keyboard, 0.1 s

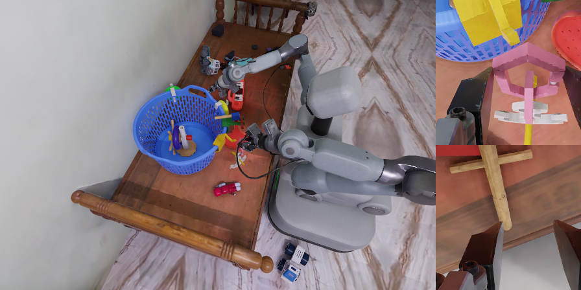R -77 1078 1046, -64 74 22, -55 -24 -80, 32. L 109 836 511, -47 74 48, 76 6 65, 42. Camera 1180, 0 86 51, 100 0 0

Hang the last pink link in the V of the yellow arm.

R> a1 f3 w2 i1 x1 L> w1 x42
